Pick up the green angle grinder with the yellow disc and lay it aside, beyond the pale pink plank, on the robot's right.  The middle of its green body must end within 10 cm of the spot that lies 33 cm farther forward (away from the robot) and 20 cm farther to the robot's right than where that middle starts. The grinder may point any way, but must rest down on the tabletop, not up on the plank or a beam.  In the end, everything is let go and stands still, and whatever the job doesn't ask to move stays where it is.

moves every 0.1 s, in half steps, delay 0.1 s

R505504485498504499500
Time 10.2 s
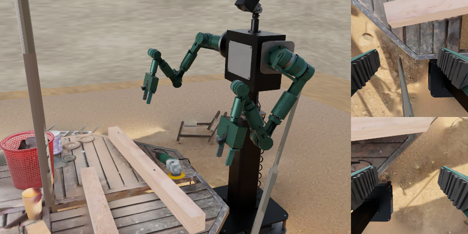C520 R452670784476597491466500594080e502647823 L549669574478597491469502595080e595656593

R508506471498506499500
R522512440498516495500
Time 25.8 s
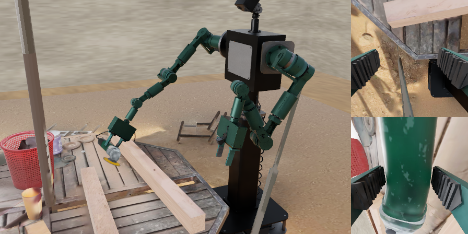C520 R402718711447577465565564542062e492627777 L549669574478597491469502595080e595656593

R491492501501500503507
R495496502
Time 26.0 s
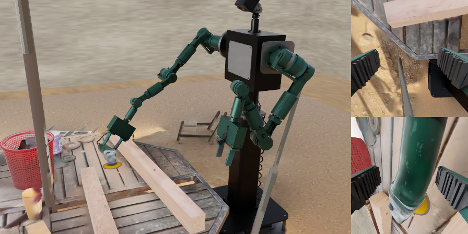C520 R401716710446576464563565542073e492627777 L549669574478597491469502595080e595656593

R502490505
R507482509
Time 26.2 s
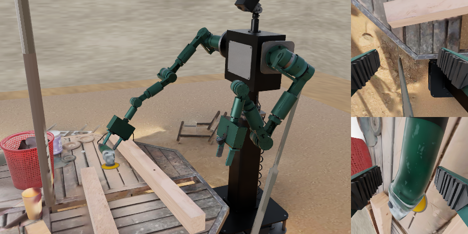C520 R401715710445576464563565542071e492628777 L549669574478597491469502595080e595656593

R515462516499498502510
R521446524500500500510
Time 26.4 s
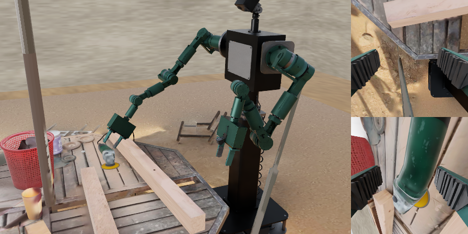C520 R403710710445575463563566541076e495634783 L549669574478597491469502595080e595656593

R527438527
R525432526
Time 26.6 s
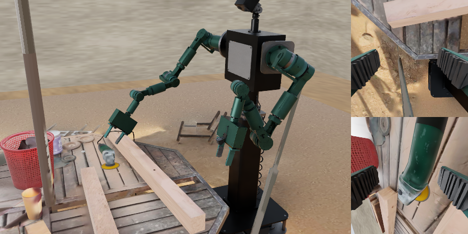C520 R405702713445575463563566541080e497638789 L549669574478597491469502595080e595656593

R517436519
R512452519
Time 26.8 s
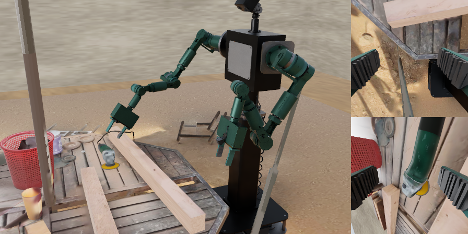C520 R407697714445575463563566541080e498640792 L549669574478597491469502595080e595656593

R508468513e507510509
R506480508e508508503
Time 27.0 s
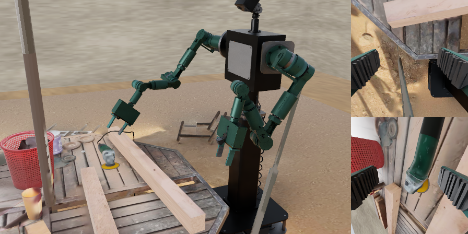C520 R408692716445575464563566541080e498641794 L549669574478597491469502595080e595656593

R500490506
hold
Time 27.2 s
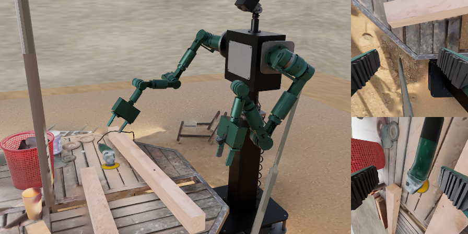C520 R408691718445575464563566541080e499642795 L549669574478597491469502595080e595656593

hold
hold
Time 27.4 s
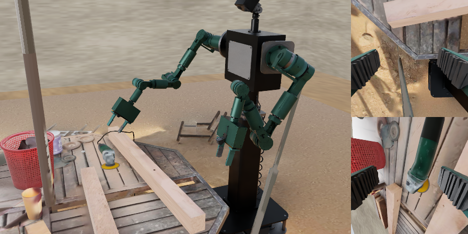C520 R408690717445575464563566541080e499642795 L549669574478597491469502595080e595656593

hold
hold
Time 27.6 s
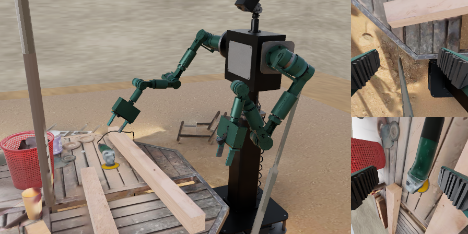C520 R408690717445575464563566541080e499642795 L549669574478597491469502595080e595656593

hold
hold
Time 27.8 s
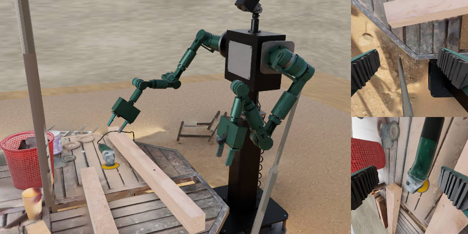C520 R408690717445575464563566541080e499642795 L549669574478597491469502595080e595656593

hold
hold
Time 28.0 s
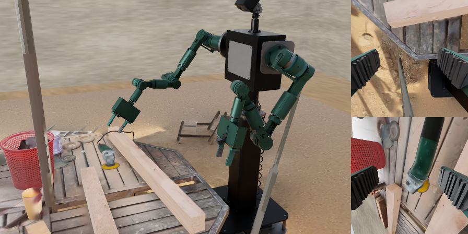C520 R408690717445575464563566541080e499642795 L549669574478597491469502595080e595656593

hold
hold
